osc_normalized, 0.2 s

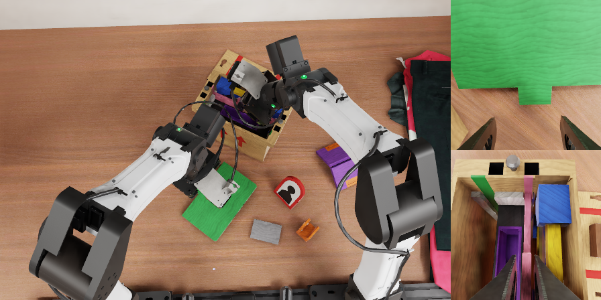R 433 -23 120, 28 55 -79, 88 -48 -2, 15. L 278 86 60, 8 -4 -100, -77 64 -9, 56. Camera 24 31 896, 36 -1 -93, -4 -100 0

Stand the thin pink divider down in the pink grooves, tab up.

[-0.002, -0.001, 0.002, 0.000, 0.000, 0.000, 0.52, -0.004, 0.002, -0.052, 0.000, 0.004, 0.000, -0.23]
